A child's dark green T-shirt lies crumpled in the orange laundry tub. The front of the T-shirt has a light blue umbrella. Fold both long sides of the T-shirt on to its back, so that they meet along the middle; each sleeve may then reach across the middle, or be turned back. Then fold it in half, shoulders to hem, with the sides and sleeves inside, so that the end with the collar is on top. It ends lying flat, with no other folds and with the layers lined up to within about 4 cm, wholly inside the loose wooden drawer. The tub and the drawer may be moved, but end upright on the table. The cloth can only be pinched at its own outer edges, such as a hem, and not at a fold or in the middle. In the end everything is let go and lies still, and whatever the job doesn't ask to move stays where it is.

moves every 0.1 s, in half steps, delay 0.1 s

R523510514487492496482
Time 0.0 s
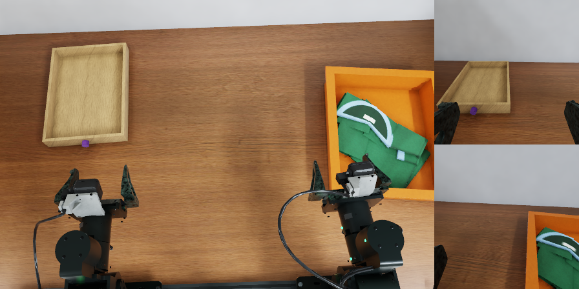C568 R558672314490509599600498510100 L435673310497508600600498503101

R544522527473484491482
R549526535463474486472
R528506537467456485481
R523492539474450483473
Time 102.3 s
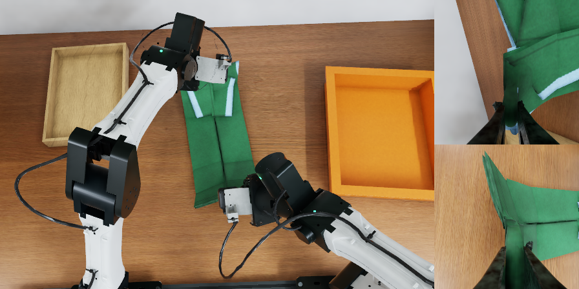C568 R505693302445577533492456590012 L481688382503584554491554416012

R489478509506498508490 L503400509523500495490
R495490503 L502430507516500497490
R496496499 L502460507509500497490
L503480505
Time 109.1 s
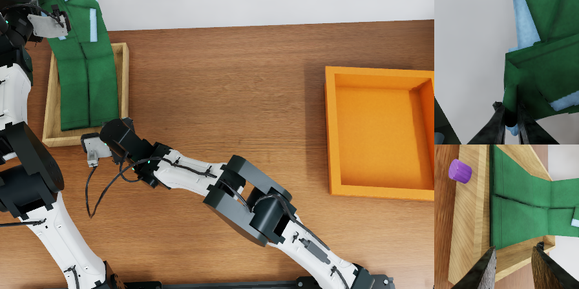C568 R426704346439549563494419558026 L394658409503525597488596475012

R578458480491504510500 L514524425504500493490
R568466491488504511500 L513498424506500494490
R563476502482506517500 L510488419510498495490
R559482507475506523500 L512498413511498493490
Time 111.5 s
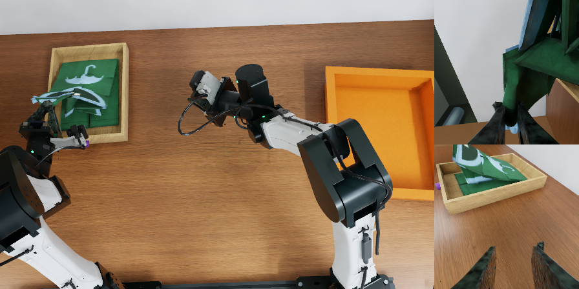C568 R479692363417538541542495591026 L397687355499504600487599496012

R498496474492496504500 L502578467483502488490
R499498478495498503500 L506574468482500490490
R501498479 L511568472482500490490
R501496485 L511560474484500492490
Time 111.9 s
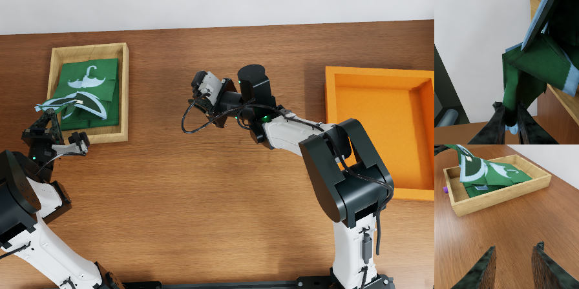C568 R479692361415537538541500591026 L397692353500507600489599493012

R499494491 L510560476484500492490
R497494495 L510562476484500492490
R497500495 L511562474484500492490
R497502497 L511562474484498491490
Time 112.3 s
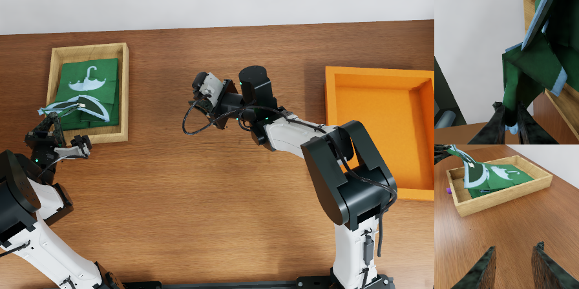C568 R480691360415537538541501591026 L398695352500510600489599490012

L510554476486498491490
L507546479488498492490
L506542481488498492490
L506540483487498494490
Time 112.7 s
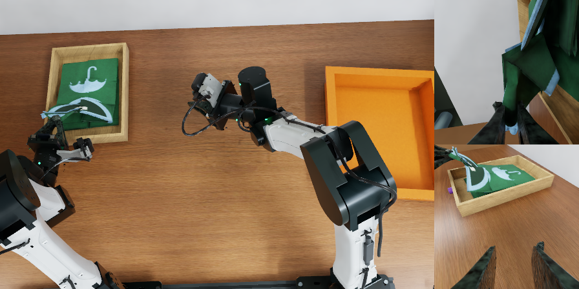C568 R479691360415537537541501591026 L399697351500511599490599489012

L506540483487498494490
L506540483488498492490
L503534486492498493490
L499524489493498496490
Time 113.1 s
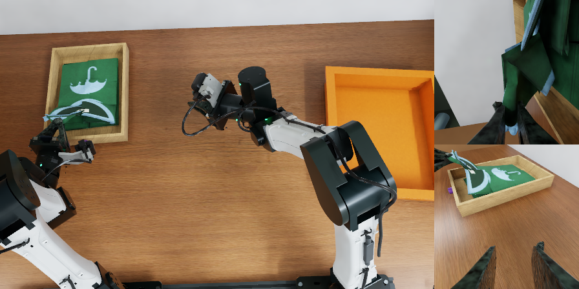C568 R479691360415537537541501591026 L399700350501514599491599486012

L498512493
L497502497
hold
hold
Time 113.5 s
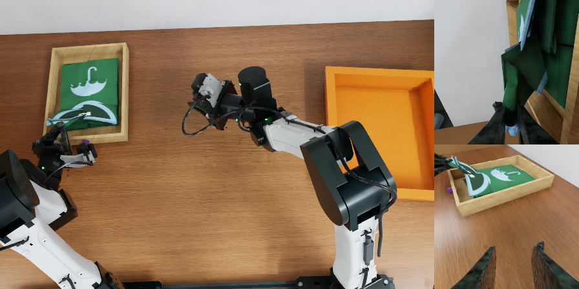C568 R479691360415537537541501591026 L399702349500516599493598484012

hold
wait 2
L500498500500500500514
hold
hold
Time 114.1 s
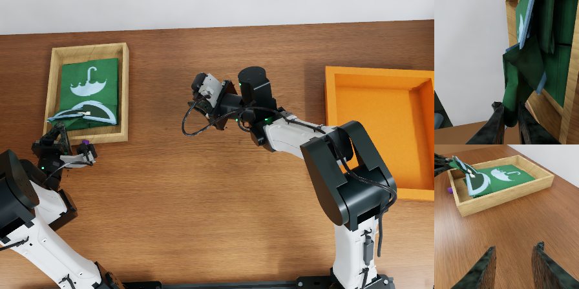C568 R479691360415537537541501591026 L399702349500517599493598483018

L499496502502500501491
L499496502502500501491
L499496502502500501495
hold
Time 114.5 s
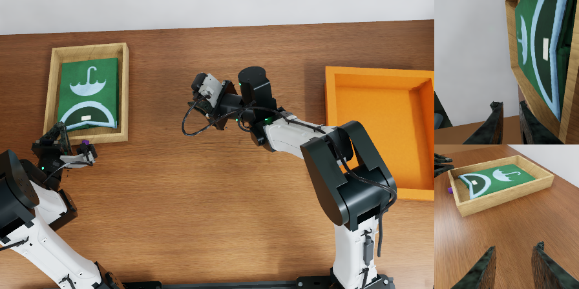C568 R479691360415537537541501591026 L399702349500517599493598483016

hold
hold
L500496494502500501513
L499494485500500500513
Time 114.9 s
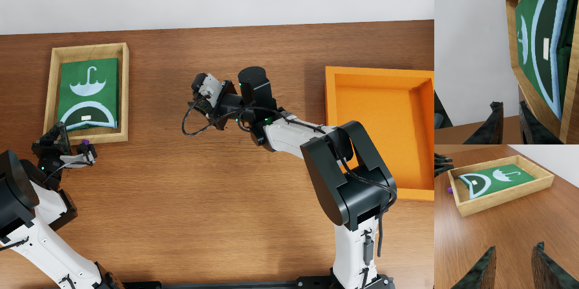C568 R479691360415537537541501591026 L399702349500516599492598484019

L500492456498502499507
L501482433
L505472434504506501500
L514448427507508504500
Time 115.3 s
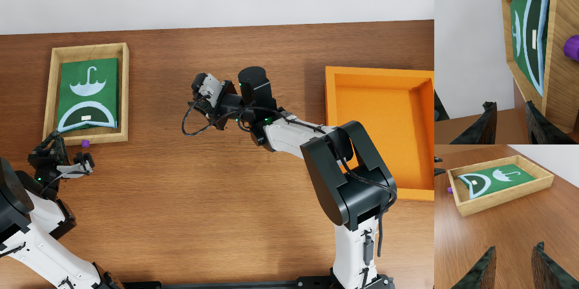C568 R479691360415537538541501591026 L397702341497519598495598481028

L524434415505510504500
L534406410505510504500
L544388420504512506500
L539414454508512509500
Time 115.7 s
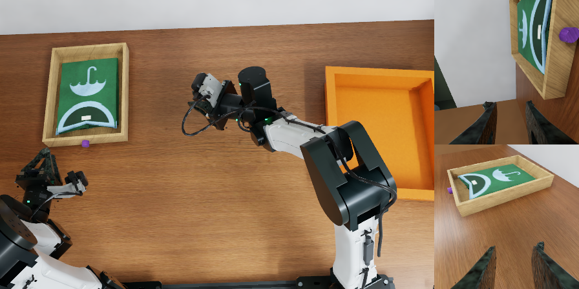C568 R479691360415537538541501591026 L399693326496520598498598480028

L527446482511512512500
L518496496502510501500
L514506496499508497500
L511504497498506499500
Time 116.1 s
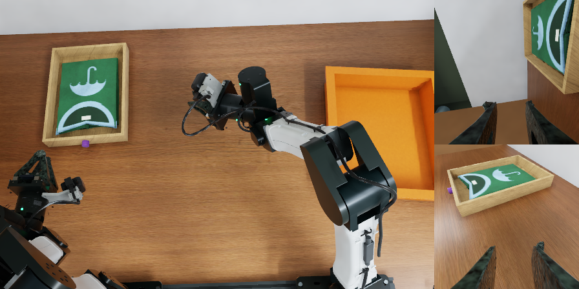C568 R479691360415537538541501591026 L401683322498515599493599484028

L509506499
L509502499
L506500500
L504500499
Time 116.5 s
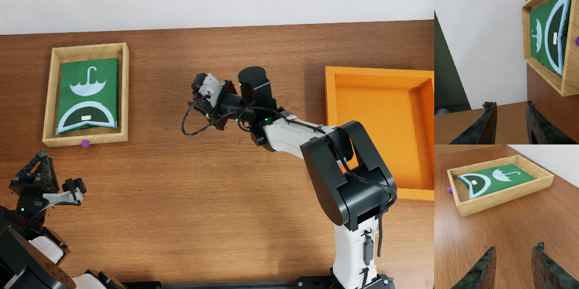C568 R479691360415537538541501591026 L402684322500516599493598484028

hold
hold
hold
hold
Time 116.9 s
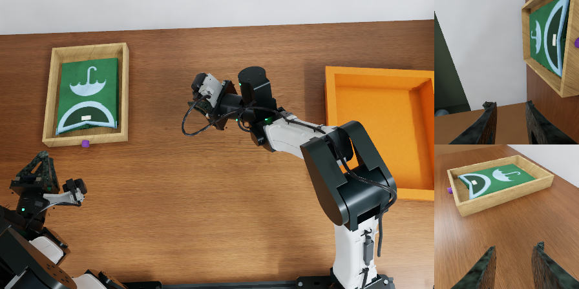C568 R479691360415537538541501591026 L403684322500516599493598484028

hold
hold
hold
hold
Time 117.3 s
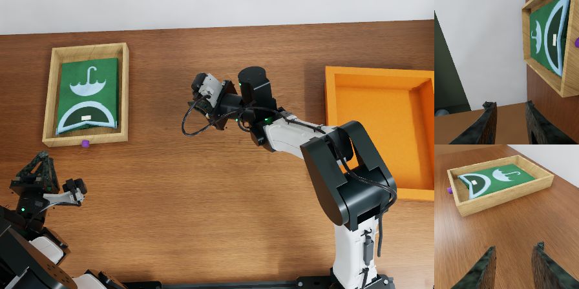C568 R479691360415537538541501591026 L403684322500516599493598484028

hold
hold
hold
hold
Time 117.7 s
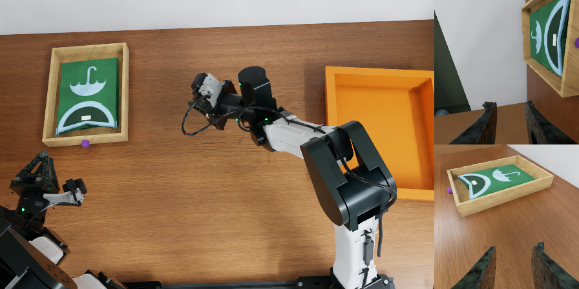C568 R479691360415537538541501591026 L403684322500516599493598484028

hold
hold
hold
hold
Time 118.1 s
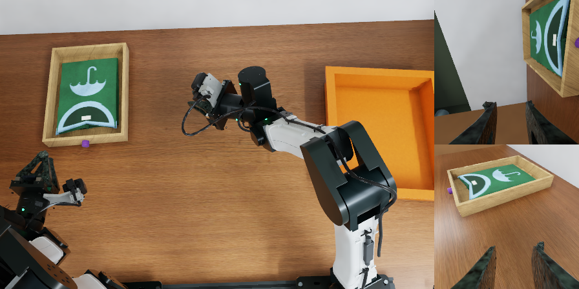C568 R479691360415537538541501591026 L403684322500516599493598484028

done
